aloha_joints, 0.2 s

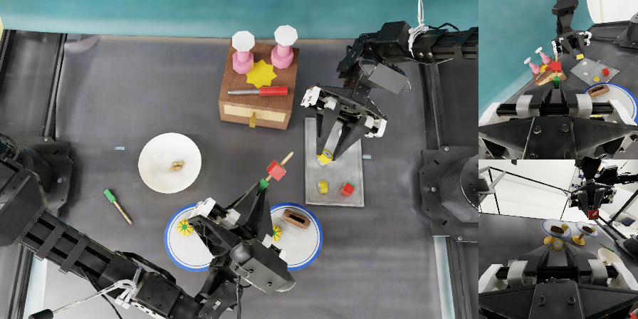R joints -43 15 33 66 95 -159, 39 -150 155, -91 35 -21, 29 91 30, 24. L joints -30 29 -6 74 90 -86, -46 -25 200, 88 -39 -26, -47 -76 -45, 10. Camera -173 1 787, 29 1 -96, 3 -100 -1
[-0.529, 0.507, -0.109, 1.290, 1.563, -1.503, 0.16, -0.746, 0.264, 0.570, 1.157, 1.655, -2.774, 0.39]

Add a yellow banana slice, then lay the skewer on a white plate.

[-0.529, 0.507, -0.109, 1.290, 1.563, -1.503, 0.00, -0.730, 0.299, 0.519, 1.302, 1.774, -2.800, 0.36]
